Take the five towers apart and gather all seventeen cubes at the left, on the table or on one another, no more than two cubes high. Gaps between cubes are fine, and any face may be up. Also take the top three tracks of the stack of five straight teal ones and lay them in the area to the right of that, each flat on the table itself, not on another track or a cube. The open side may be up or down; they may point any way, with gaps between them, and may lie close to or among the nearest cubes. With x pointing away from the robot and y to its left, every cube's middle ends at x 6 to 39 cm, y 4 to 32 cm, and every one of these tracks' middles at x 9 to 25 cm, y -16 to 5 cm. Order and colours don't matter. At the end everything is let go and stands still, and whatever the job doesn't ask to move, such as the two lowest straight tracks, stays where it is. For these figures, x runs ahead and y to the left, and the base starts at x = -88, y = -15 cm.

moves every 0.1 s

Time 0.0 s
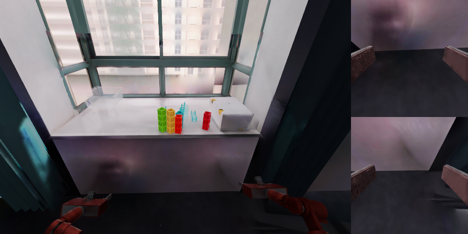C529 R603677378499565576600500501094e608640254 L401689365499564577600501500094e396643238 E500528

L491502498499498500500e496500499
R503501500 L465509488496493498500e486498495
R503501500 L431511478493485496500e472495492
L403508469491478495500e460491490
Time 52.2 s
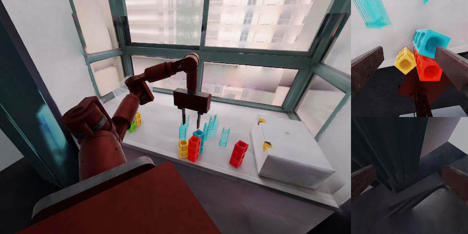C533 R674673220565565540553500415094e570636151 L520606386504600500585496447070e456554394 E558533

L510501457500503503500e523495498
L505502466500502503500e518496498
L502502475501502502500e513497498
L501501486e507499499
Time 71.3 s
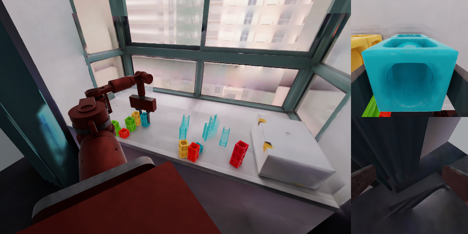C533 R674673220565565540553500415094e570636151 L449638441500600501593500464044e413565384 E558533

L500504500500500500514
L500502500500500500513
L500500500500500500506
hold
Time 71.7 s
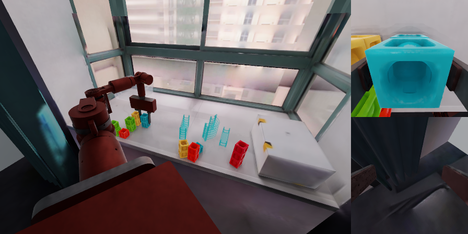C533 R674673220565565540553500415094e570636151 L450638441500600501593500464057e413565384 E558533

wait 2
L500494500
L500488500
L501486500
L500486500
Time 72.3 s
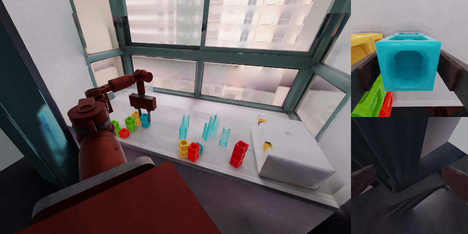C533 R674673220565565540553500415094e570636151 L450634440500600501593500464057e413564385 E558533

L500486500
L500488501
L500488501
L500487500
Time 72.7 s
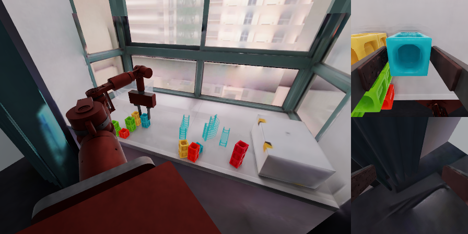C533 R674673220565565540553500415094e570636151 L450629441500600501593500464057e414564385 E558533

L501486500
L501485500
L500485500
L500488500
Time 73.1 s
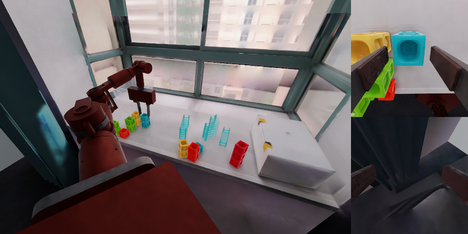C533 R674673220565565540553500415094e570636151 L450623440500600501593500464057e415564386 E558533

L501488500500500499513
L500487500500500499513
L500492500500500500505
L501498501
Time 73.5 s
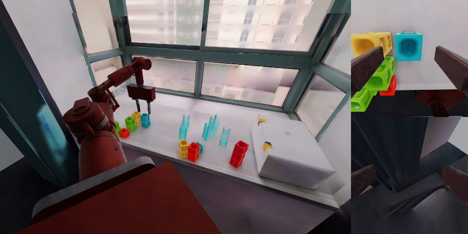C533 R674673220565565540553500415094e570636151 L450619441501600501593500464070e416563386 E558533

L500500500
hold
hold
L507499499500502500500e503500501
L525497494501507500500e508499504
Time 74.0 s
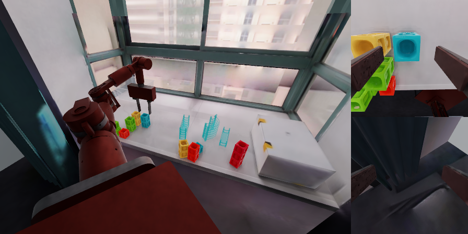C533 R674673220565565540553500415094e570636151 L452619440501600501592500462070e418563387 E558533

L548495484501514500500e514498506
L566494472501520499500e521498509
L576495459501525499500e526499510
L578498444501529500500e530500510
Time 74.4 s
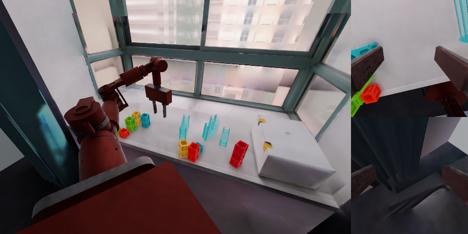C533 R674673220565565540553500415094e570636151 L481616426502600503576500435070e427563390 E558533

L572501432500530500500e532501509
L560504424499530501500e533503508
L546505422499530501500e532504506
L531506426499527501500e529505504
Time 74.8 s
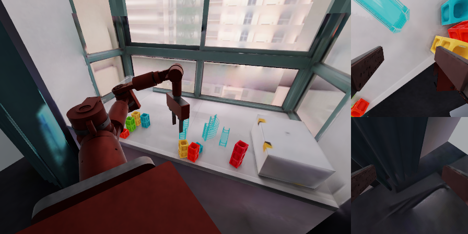C533 R674673220565565540553500415094e570636151 L504618395502600501541500409070e440564393 E558533

L518507436500523501500e525505503
L509506452500517501500e519504501
L504504472500510501500e512502501
L502501490500504500500e505501500
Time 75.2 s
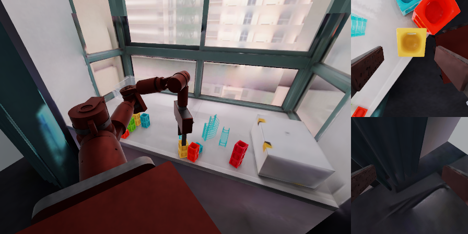C533 R674673220565565540553500415094e570636151 L508620377501600500521500402070e447565394 E558533

hold
hold
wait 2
L499506500
L499512500
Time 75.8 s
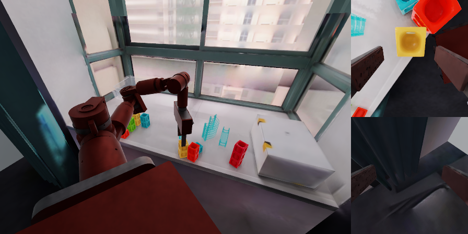C533 R674673220565565540553500415094e570636151 L508621377501600500521500402070e446566394 E558533

L500515500
L500515500
L500511500
L500511501
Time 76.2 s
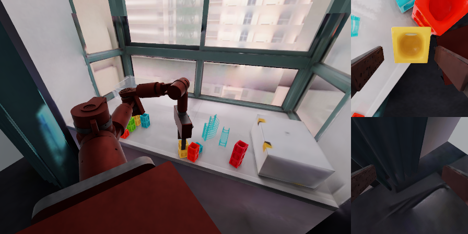C533 R674673220565565540553500415094e570636151 L508627377501600500521500402070e445568393 E558533

L500513501e500513498
L500514500e500514498
L500515499
L499512500
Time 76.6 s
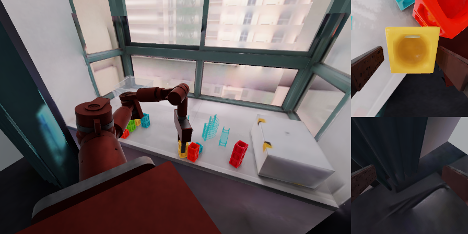C533 R674673220565565540553500415094e570636151 L508632377501600500521500402070e445572393 E558533

L499511500
L500511500
L500511500
L500510500e500510498
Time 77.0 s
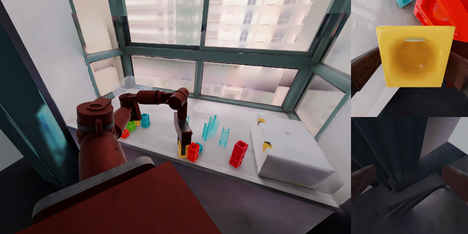C533 R674673220565565540553500415094e570636151 L508637377501600500521500402070e444574392 E558533

L500507500e501511498
L500507499499500500489
L500507499500500500489
L500504500500500500470
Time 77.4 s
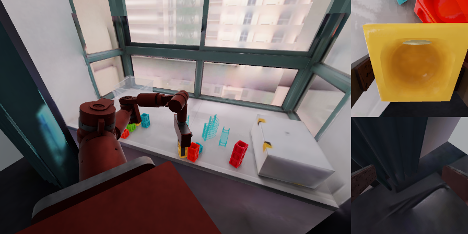C533 R674673220565565540553500415094e570636151 L508639377501600500521500402053e443576392 E558533

L500501500500499500474
L500500500500500500488
L500500500500500500491
L500500500500500500491
L500500500500500500491
L497496501
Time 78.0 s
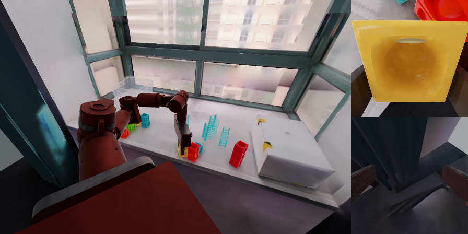C533 R674673220565565540553500415094e570636151 L508639377501600500521500402044e443576392 E558533

L493492503
L496488502
L499486501
L501487500e506503500
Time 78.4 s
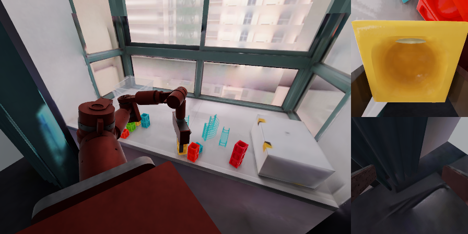C533 R674673220565565540553500415094e570636151 L506634378501600501521500402044e442575392 E558533

L501493500e505505500
hold
hold
hold
L496499505500498501490e497498500
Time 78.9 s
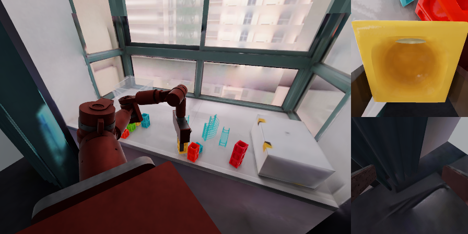C533 R674673220565565540553500415094e570636151 L506633378501600500521500402044e442575392 E558533

L487498520501492502490e486492500
L474497539503485502490e472485499
L460495553503478502490e459481495
L446494560503472501490e450480490
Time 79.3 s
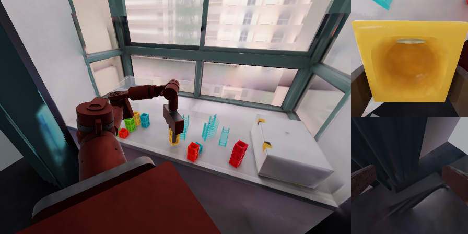C533 R674673220565565540553500415094e570636151 L492632396497600503545504411044e430570390 E558533

L434494561502468500490e445482484
L425496555501467499490e444486478
L421499544500467498490e447491473
L423503533499469497490e452497471
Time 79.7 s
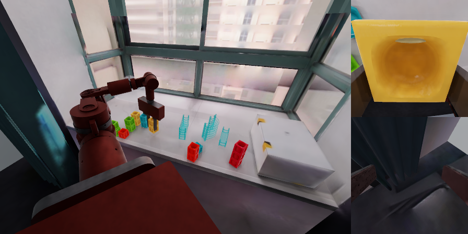C533 R674673220565565540553500415094e570636151 L461631417497600503581504442044e408565381 E558533

L432506521499474497490e461501472
L446507511499480497490e470503476
L468505504499488498490e482503485
L488502501500495499490e493501494
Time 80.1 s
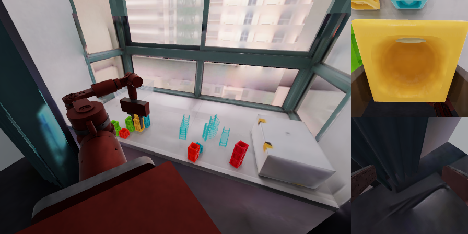C533 R674673220565565540553500415094e570636151 L442634422500600501593501464044e397565373 E558533

L498501501
L500500500
hold
hold
L500506501
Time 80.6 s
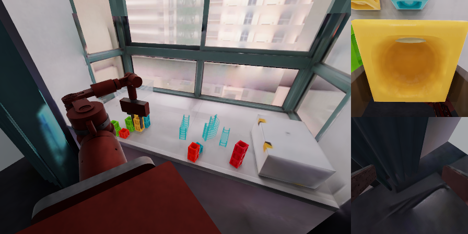C533 R674673220565565540553500415094e570636151 L442634422500600501593500464044e397565373 E558533

L500512500
L499511499
L500508500
L500506500
